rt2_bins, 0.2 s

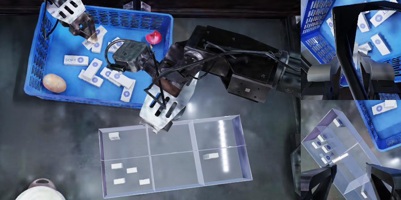R 111 -42 169, -22 19 -96, 80 -52 -29, 44. L 304 105 116, -24 -47 -85, 69 53 -49, 19. Camera 1 0 729, 24 -4 -97, -1 -100 4

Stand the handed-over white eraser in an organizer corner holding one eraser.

0 166 104 140 127 158 73 57 112 85 143 85 117 95 255
